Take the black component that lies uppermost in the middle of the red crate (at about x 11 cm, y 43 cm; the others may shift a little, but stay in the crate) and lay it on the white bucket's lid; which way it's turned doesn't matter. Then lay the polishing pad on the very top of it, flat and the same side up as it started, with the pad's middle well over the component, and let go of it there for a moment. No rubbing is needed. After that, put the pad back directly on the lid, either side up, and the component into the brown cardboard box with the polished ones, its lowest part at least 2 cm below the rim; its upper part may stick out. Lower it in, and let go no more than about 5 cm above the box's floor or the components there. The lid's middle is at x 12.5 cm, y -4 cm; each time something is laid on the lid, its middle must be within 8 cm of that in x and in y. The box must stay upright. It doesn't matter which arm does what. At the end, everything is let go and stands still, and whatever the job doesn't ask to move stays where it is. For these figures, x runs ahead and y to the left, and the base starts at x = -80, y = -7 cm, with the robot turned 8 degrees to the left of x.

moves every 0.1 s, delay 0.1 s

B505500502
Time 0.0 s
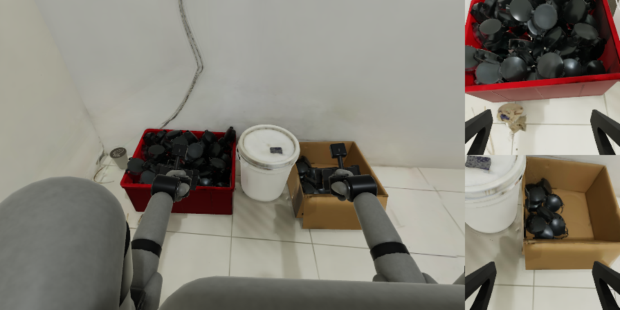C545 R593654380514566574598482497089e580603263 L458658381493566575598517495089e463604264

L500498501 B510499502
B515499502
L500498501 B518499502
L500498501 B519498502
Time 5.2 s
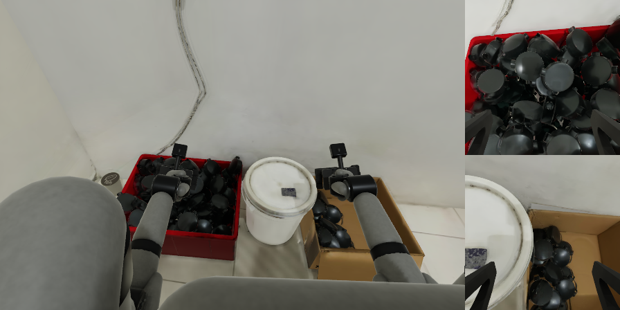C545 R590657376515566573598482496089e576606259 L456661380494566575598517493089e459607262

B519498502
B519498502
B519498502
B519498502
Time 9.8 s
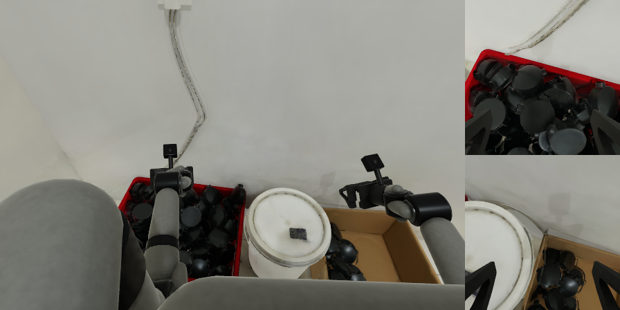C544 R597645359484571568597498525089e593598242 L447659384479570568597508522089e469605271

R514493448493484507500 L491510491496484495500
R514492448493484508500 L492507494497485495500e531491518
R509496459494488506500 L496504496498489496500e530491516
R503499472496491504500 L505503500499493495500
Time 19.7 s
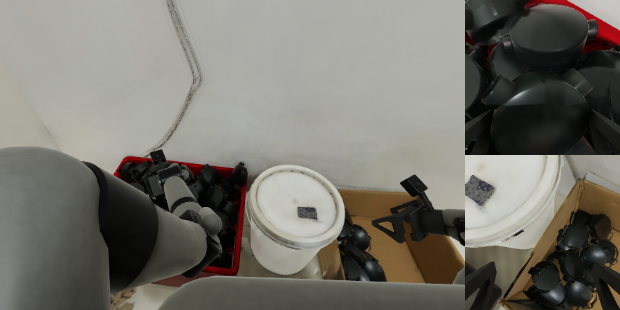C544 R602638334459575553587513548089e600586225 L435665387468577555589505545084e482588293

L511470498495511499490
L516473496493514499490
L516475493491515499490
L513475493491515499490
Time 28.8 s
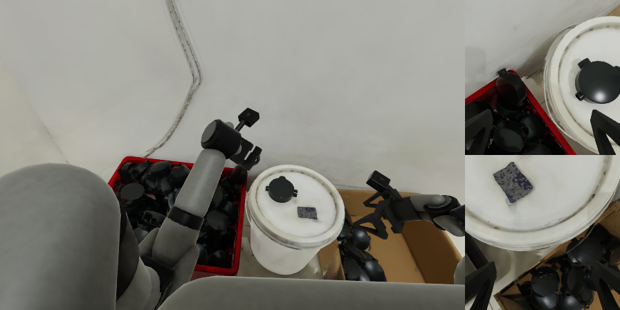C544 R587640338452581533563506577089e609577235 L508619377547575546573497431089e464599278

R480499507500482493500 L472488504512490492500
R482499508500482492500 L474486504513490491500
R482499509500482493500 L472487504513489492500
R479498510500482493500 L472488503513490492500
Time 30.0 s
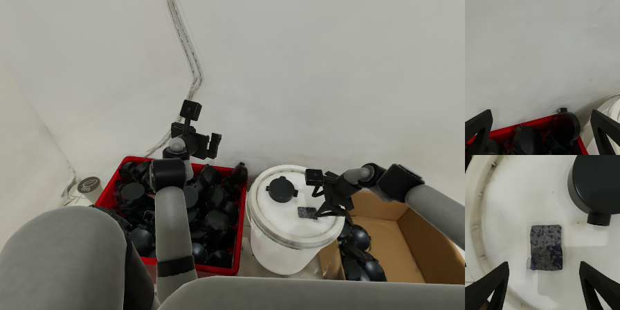C544 R559643346458591506512499599065e607575260 L480604385539534586591498459089e477607259

R492504503 L493499500502498499500
R495502501 L496500500
hold
hold
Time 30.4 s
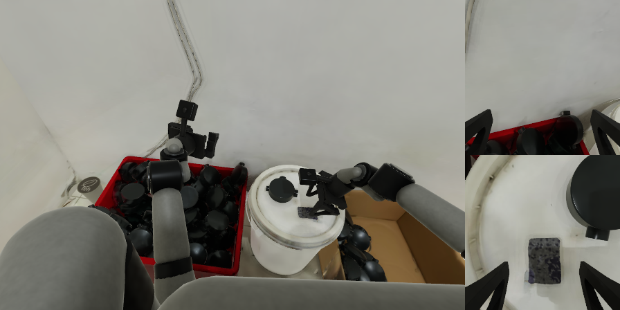C544 R556644347458591506512499599065e605576261 L478604385537532587592498461089e477607259

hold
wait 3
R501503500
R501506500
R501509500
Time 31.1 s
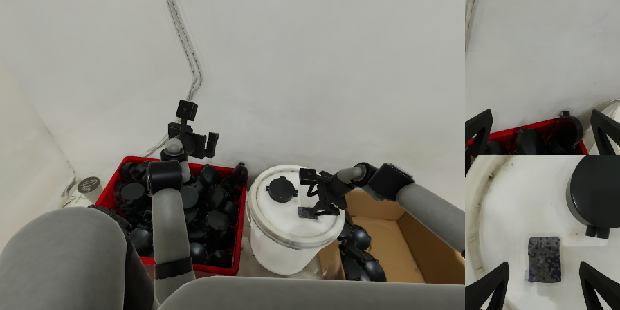C544 R557644347459591506513500599065e605576261 L478604385538532587592498461089e477607259

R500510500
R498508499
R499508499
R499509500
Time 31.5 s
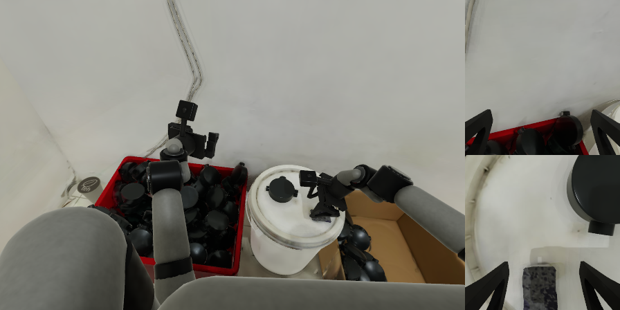C544 R557646347459591505513500599065e604577262 L478604385538532587592498461089e477607259

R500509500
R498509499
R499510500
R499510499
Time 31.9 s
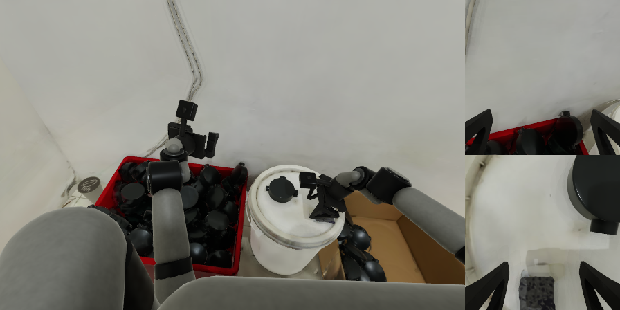C544 R558649348459591505513500599065e604578262 L478604385538532587592498461089e477607259

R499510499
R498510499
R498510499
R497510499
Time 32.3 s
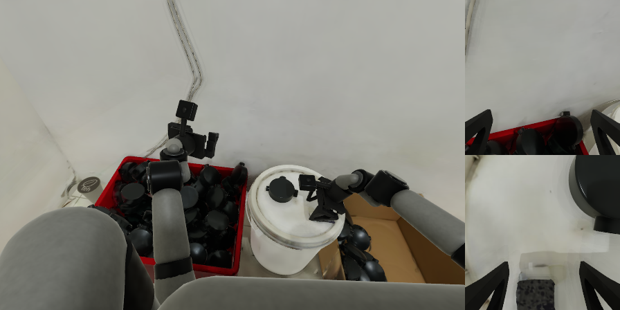C544 R558651348459591505513500599065e603579262 L478604385538532587592498461089e477607259

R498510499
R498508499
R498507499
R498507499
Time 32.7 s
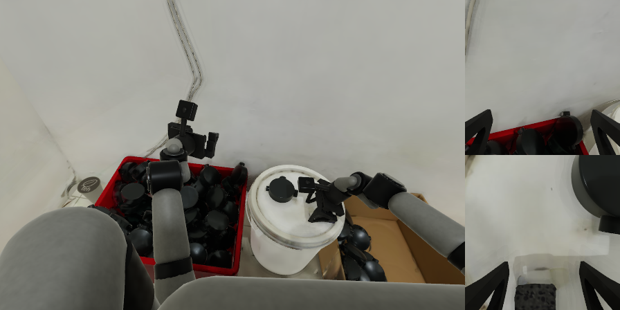C544 R558654348459591505513500599065e602580262 L478604385538532587592498461089e477607259

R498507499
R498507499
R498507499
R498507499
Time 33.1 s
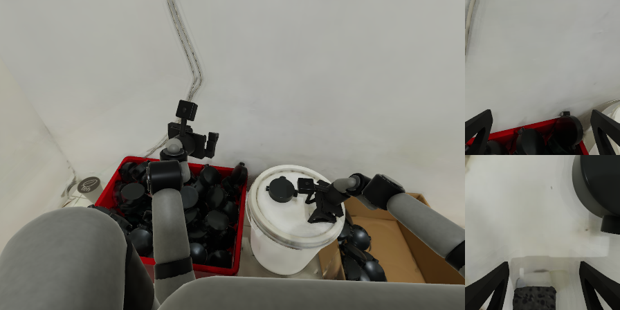C544 R558655348459591505513500599065e601581262 L478604385538532587592498461089e477607259

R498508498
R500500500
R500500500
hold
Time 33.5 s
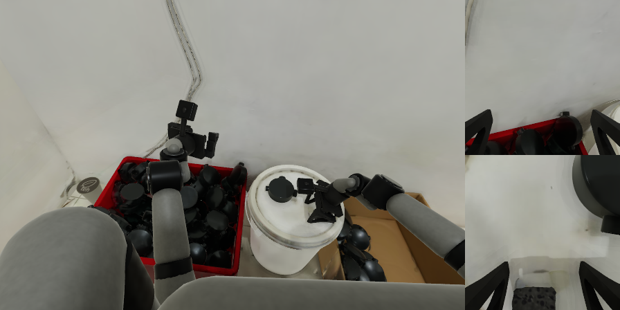C544 R558655348459591505512500599065e602580262 L478604385538532587592498461089e477607259

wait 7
R503485499
R507469498
R524472494
R538484489
R526499487
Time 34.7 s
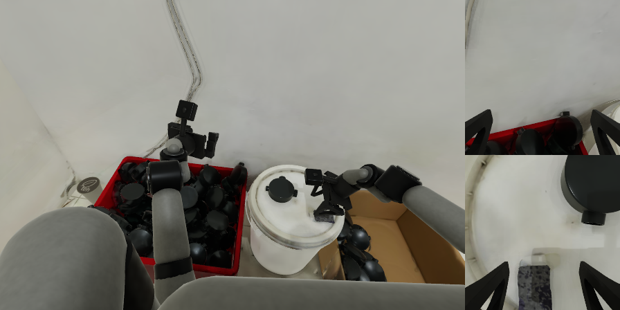C544 R563644348458590508514498599065e606576260 L478604385538532587592498461089e477607259

R508505491
R496502497
R497500499
R497500499
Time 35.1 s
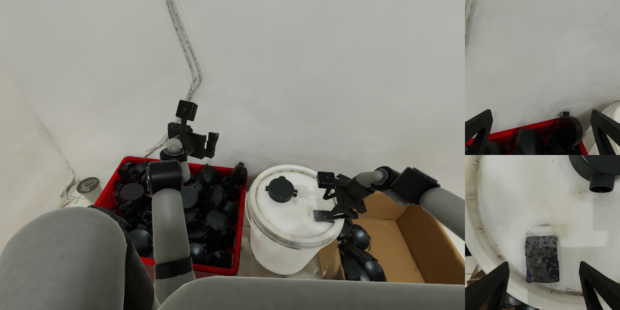C544 R568645345460591506514499599065e609573257 L478604385538532587592498461089e477607259

R497500499
R497501499
R498501499
hold
hold
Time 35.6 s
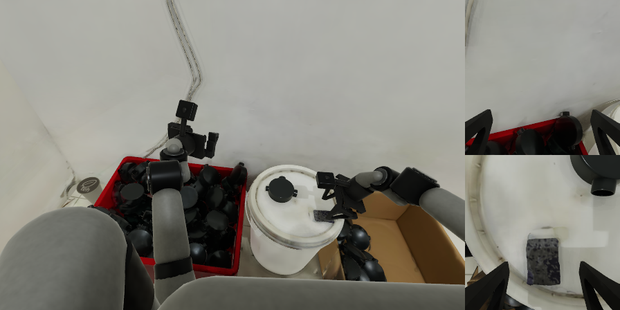C544 R568645345459591506513499599065e609573257 L478604385538532587592498461089e477607259

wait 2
R500504500
R500506500
R501509499500499500500
R503511500
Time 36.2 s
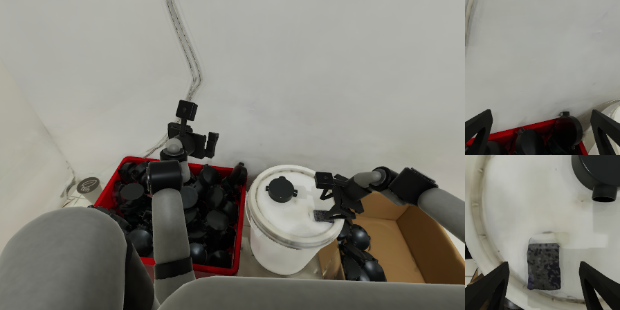C544 R566645345458591506512499599065e609573258 L478604385538532587592498461089e477607259

R505511500
R503510500
R503510500
R504510500
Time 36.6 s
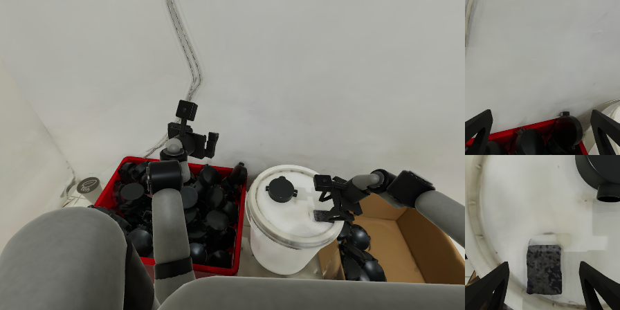C544 R566647344458591505511499599065e608574258 L478604385538532587592498461089e477607259

R504510500
R504512500
R503511499
R503511500
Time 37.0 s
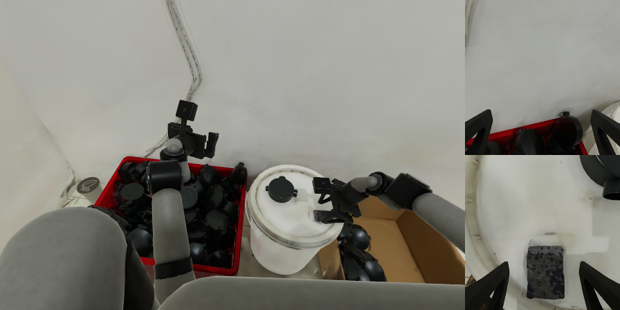C544 R566650344458591504511500599065e607576258 L478604385538532587592498461089e477607259

R504511501
R504511501
R504510501
R504511501
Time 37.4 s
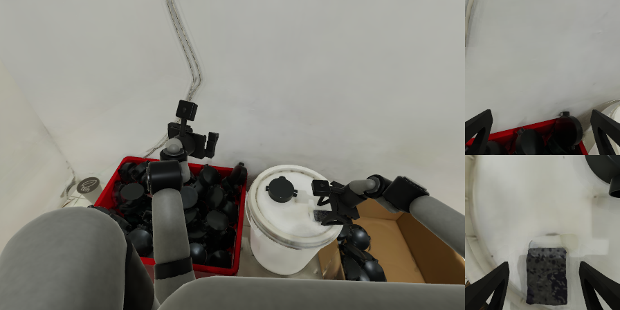C544 R566652344458591504510500599065e606577258 L478604385538532587592498461089e477607259

R504510501
R503508501
R503507501
R504508501
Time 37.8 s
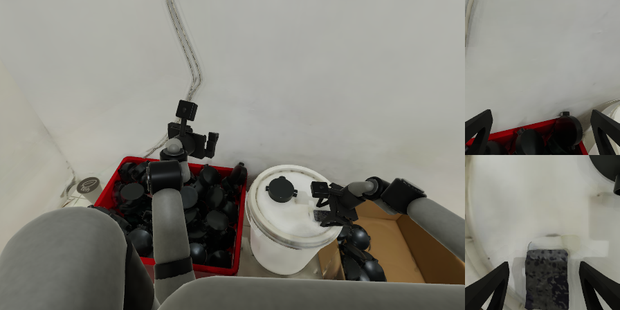C544 R566654344458591504511500599065e605578258 L478604385538532587592498461089e477607259

R504508501
R504508501
R504508501
R500500500500500500500
